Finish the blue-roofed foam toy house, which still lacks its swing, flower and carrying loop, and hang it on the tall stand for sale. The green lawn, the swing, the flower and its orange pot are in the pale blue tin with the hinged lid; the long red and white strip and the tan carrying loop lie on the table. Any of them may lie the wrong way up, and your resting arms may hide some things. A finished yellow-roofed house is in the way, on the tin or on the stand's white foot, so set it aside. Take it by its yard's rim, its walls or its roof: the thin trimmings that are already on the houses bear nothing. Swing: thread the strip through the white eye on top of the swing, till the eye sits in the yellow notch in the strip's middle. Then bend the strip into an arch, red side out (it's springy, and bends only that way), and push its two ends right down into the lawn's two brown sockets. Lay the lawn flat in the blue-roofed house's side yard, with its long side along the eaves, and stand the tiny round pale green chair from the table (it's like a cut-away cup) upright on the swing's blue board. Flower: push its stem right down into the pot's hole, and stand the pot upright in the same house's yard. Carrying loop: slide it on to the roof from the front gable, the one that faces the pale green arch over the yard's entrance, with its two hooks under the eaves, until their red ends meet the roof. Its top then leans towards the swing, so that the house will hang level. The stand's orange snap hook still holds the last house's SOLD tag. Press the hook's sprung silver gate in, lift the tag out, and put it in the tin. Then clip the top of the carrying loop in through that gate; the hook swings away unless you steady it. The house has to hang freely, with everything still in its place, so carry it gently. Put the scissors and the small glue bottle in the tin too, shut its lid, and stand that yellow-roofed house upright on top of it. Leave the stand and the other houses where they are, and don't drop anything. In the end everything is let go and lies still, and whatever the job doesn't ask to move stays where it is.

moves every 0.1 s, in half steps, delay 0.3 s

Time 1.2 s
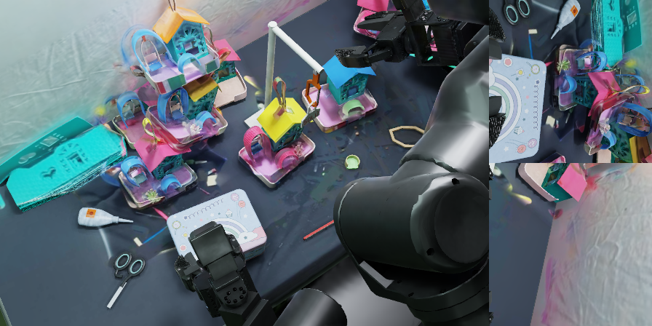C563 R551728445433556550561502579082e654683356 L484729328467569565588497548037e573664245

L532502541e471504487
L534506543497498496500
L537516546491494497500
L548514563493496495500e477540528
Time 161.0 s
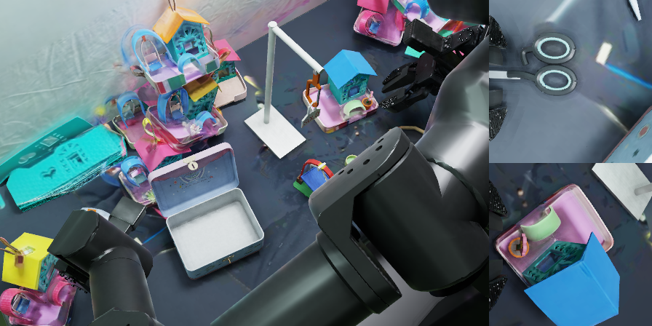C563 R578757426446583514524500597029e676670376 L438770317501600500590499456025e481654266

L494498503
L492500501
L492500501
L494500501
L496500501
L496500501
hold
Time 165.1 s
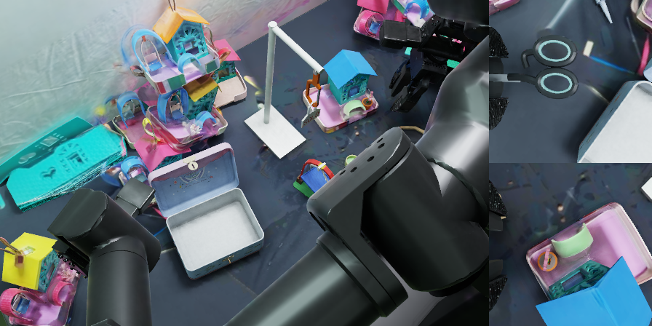C563 R584756422475597499509503600029e666672400 L443751319498600501586502449007e479642258

R503500491498490488500 L552474507498516498493
R505500495500490488500 L550476507498516498493
R505498507502492487500 L552476509498516498493
R507500505499488484500e457464577 L554488521498520498493
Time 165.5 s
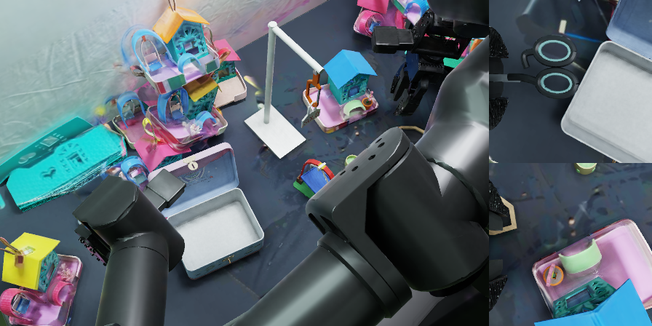C563 R586756419485599493501507600029e661671409 L454744321499600501578502438007e480637254

R510502496497484482500 L561498536498526498493
R506502501500486488500 L553504535499522496493
R505502495500490488500 L546514541499520496493
R510504486498490486500 L541524548498522498493e507558527
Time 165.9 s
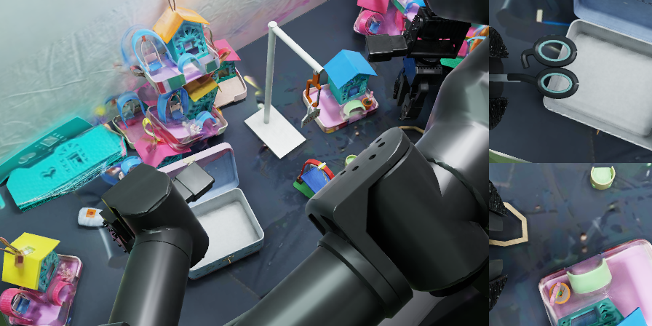C563 R588755416495599490494510599029e655665423 L464741325498600501569502428007e480637254

R507504495500490486500 L546530553500524498493e508564533
R506504491500494488500 L545532549500522498493
R505504491502498487500 L543530547498520498493
R506504491500498490500 L541528546497520496493
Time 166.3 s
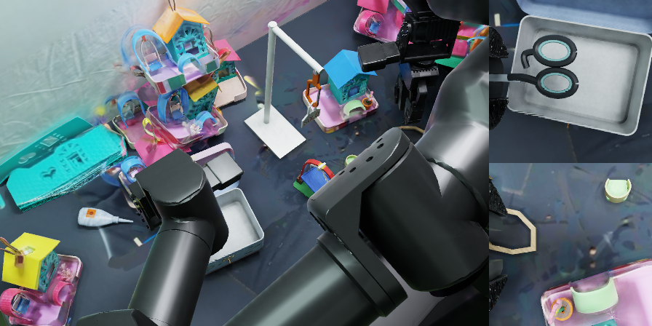C563 R589756413505599488487513598029e647662431 L472744335499600501557502418007e480646259

R502504498501498494500 L528518530498514498493
R504504489502504489508 L512508510498506500493
R507506481503508485507e463506507 L504502499
R509510482507514484506 L499500496
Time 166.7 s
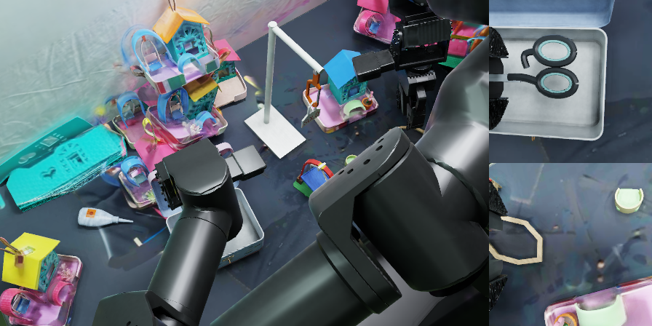C563 R591756410513598487486514598029e640661434 L480750344500600501545501411007e481655266

R508510486510516486500
R506510487508512488500 L501498496
R504508489507510493500e482486513 L501498496
R503506491505510495500e484482515
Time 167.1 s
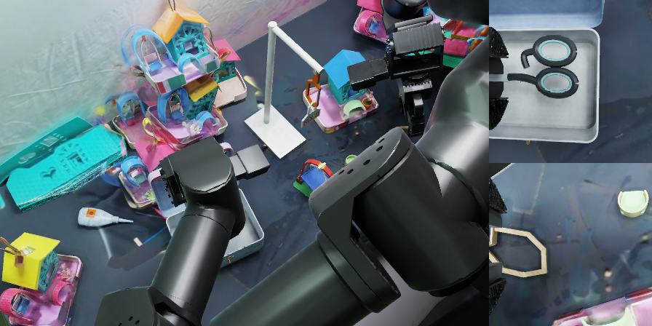C563 R592757406521597489494513599035e635662435 L481750345499600501544502410007e481656267

R503502495505508495500
R503504495505508495500
R501504494505508495500
R501504492505508493500
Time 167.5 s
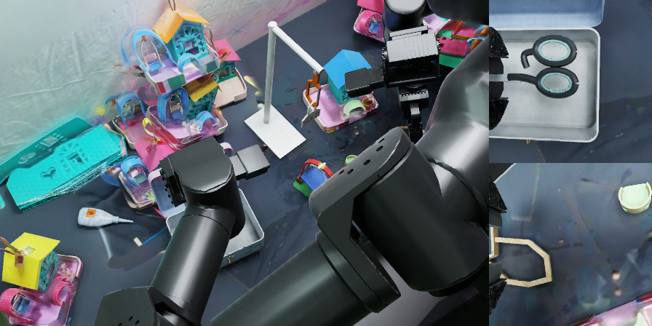C563 R593758403526596491503509600035e631661436 L481750345499600501544501410007e481656267

R501504494503506495500
Re491492508
Re493490507
R499500504
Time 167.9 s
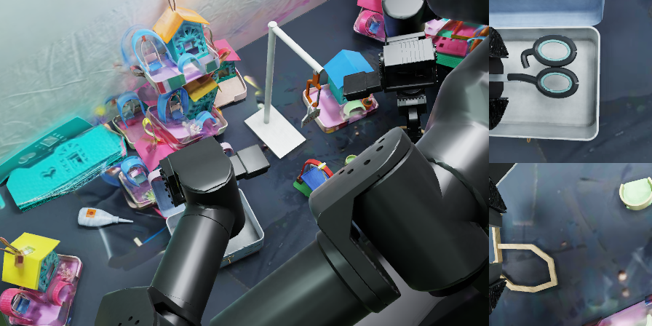C563 R594758401529595492508506599035e630661436 L481750345500600501544501410007e481656267

hold
R499500504
R499500504
R497500505
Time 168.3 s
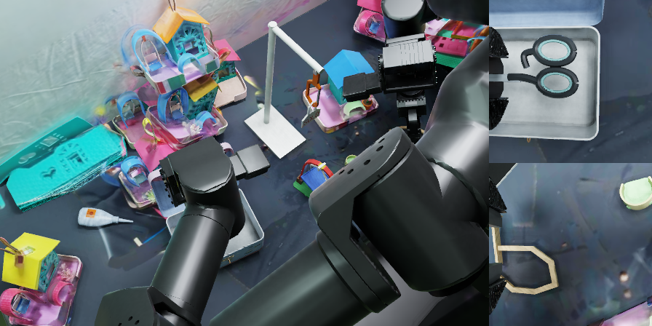C563 R594758401529595492509506599035e630660437 L481750345500600500544501410007e481656267

R497500505
R498502502
R498502502
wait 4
R500514502500500500487 L500526500500500498493
R502526502500500500487 L500550500
R506530499500500500489 L500560502500502498493
R506526497500500500495 L504552499
R504520497 L500542502
R504518497 L502536502502500498493
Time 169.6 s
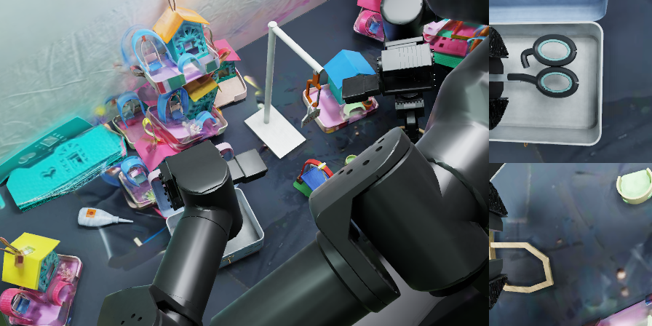C563 R594762402529595492509505599026e629661436 L480756344501600499544499410007e482658268

R504518499 L503530504
R504514499 L500524502
R502512500 L501520504
R502510498 L500516502
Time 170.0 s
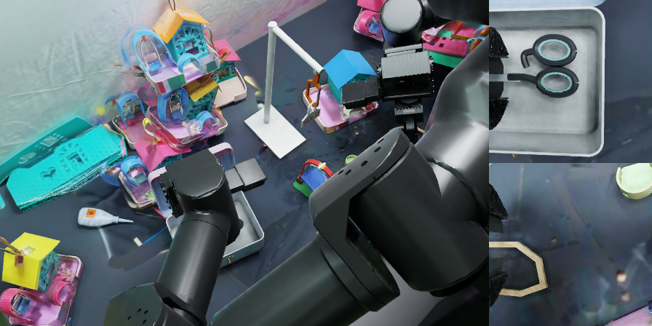C563 R595766402529595492509505599023e629663435 L481763344502600499543498410007e483661270

R502506498 L503512504
R502506498e495496505 L503512504
R502508500e493496505 L501512504502502500493
R502510502 L500512502
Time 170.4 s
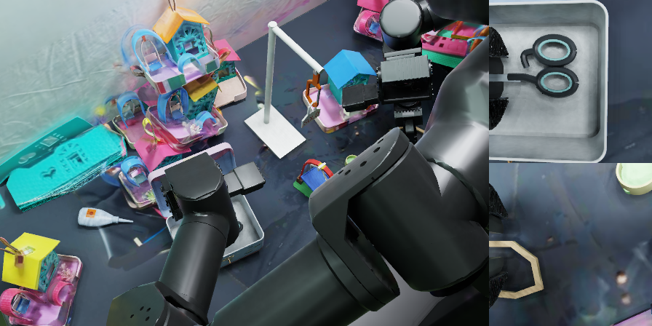C563 R595768401529595492509505599023e628664435 L480766344502600499543498410007e484662271

R500510502 L501512504
R500506500 L501510506
L501506504
L501504504
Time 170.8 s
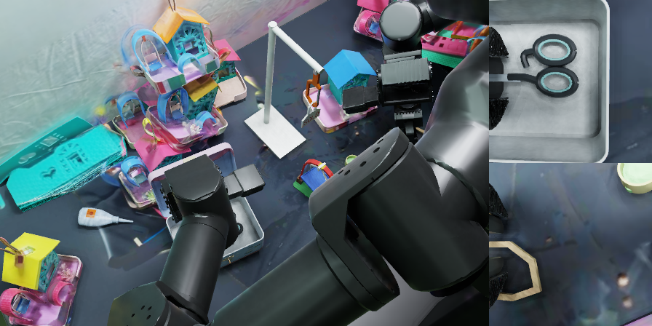C563 R595770401529595492509506599023e628664435 L480768344503600499543498410007e484662272

R502502498500502500477 L501504504502500500514
R502502498500502500477 L501504504502500500509
R501500496500500500484 L501502504502500502507
R500498498 L501502506
